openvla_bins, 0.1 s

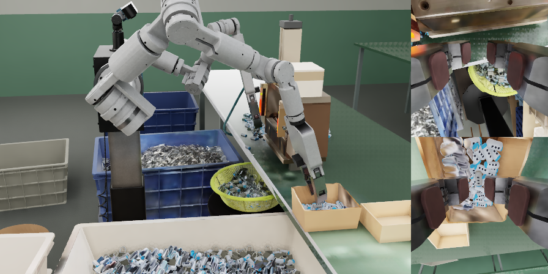R 367 191 1473, 32 84 44, -14 -42 90, 36. L 233 -52 2009, 25 95 20, -6 22 -97, 40. Camera 769, 0 -94 -34

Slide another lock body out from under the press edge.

126 124 126 128 128 129 134 128 128 128 128 128 128 92
